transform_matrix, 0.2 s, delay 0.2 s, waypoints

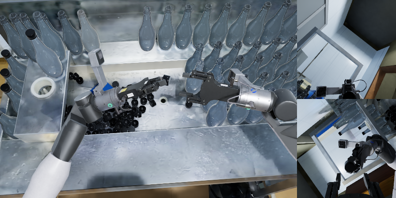R 446 -126 361, 31 95 -5, -57 14 -81, 49. L 464 -63 357, 2 -89 45, -76 28 59, 29. Camera 101 0 983, 44 -3 -90, -7 -100 0
right matrix: 0.758 -0.574 0.309 0.446 -0.279 0.142 0.950 -0.126 -0.589 -0.806 -0.053 0.361; gripper: 0.049
left matrix: 0.650 -0.760 0.025 0.464 0.355 0.275 -0.893 -0.063 0.672 0.589 0.449 0.357; gripper: 0.029

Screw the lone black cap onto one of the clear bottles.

right matrix: 0.758 -0.576 0.305 0.455 -0.274 0.143 0.951 -0.101 -0.592 -0.805 -0.049 0.362; gripper: 0.048
left matrix: 0.650 -0.759 0.025 0.464 0.356 0.275 -0.893 -0.063 0.671 0.590 0.449 0.357; gripper: 0.000
